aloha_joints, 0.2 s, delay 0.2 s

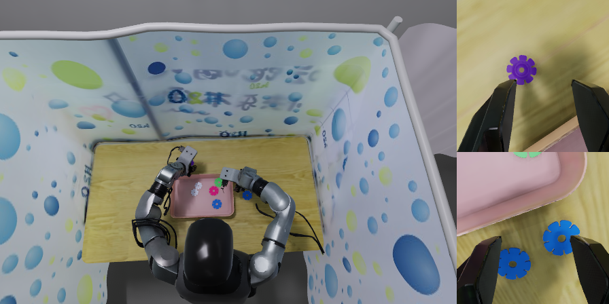R joints -100 -39 95 16 60 49 34, 315 -74 59, 7 16 -98, 96 -28 2, 50. L joints -70 44 -44 26 -56 61 -7, 389 131 58, 45 -26 -86, -51 -86 -1, 40. Camera 44 -23 1134, 36 0 -93, 4 -100 2
[-1.230, 0.766, -0.776, 0.452, -0.986, 1.060, -0.124, 0.49, -1.741, -0.678, 1.658, 0.283, 1.051, 0.860, 0.594, 0.61]

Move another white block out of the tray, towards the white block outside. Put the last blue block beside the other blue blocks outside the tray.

[-1.192, 0.854, -0.820, 0.288, -0.980, 1.042, -0.220, 0.48, -1.698, -0.717, 1.519, 0.118, 1.261, 0.990, 0.312, 0.61]
